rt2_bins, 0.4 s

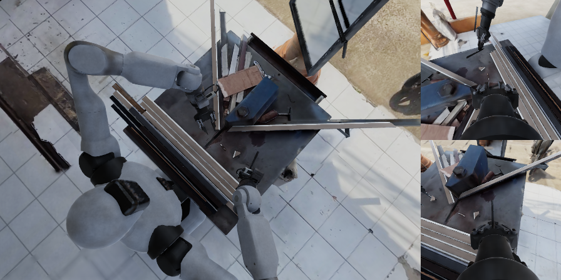R 418 -186 79, 43 17 -89, 36 -93 0, 9. L 400 65 125, -15 -57 -81, -97 26 -1, 35. Camera 222 -126 1219, 13 15 -98, 74 -67 0

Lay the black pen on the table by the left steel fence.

0 122 147 129 130 129 156 255 128 128 128 128 128 128 159
